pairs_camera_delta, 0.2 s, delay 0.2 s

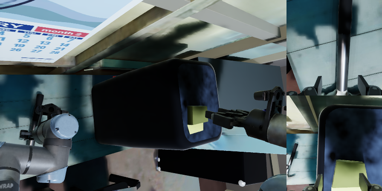R 214 52 678, -61 -15 78, 79 -6 61, 61. L -424 165 879, -64 25 72, 76 18 62, 61. Camera 1044, 64 -12 -76

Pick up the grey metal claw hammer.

R: rotation rx=+0.0 ry=+0.0 rz=-0.1 grip=+1 | L: position x=-11 y=+17 z=+26 rotation rx=-2.8 ry=-0.4 rz=-0.7 grip=+1
